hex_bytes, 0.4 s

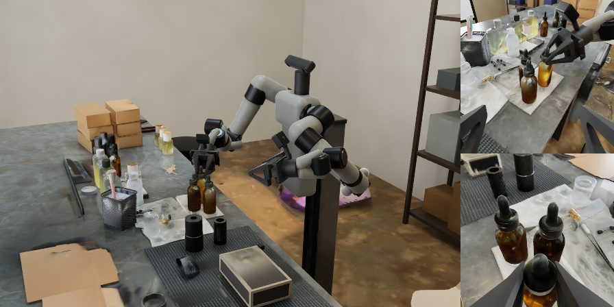R -99 656 1579, -13 43 -89, -99 0 14, 27. L 88 569 1424, -83 22 51, 52 0 85, 88. Base. Camera 758, 0 34 94, 100 0 0

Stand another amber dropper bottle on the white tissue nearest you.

7FA7F980F80381E7F7790800800800800800800000800800800
